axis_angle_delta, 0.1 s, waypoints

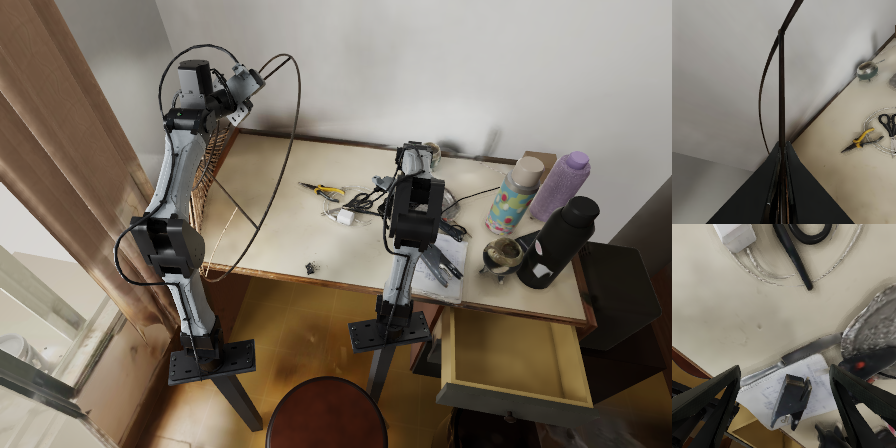R 299 -324 98, 4 6 -100, 54 -84 -3, 93. L 484 45 437, 77 -58 -26, -60 -52 -61, 6. Camera -388 -13 969, 62 -11 -78, -17 -98 0

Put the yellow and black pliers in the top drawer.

right position: 4.2 3.0 -0.1; rotation: 0.77 -0.40 0.49 4.1; gripper: 9.4
left position: 0.0 0.0 -0.2; rotation: -0.03 -0.03 -1.00 0.5; gripper: 0.0
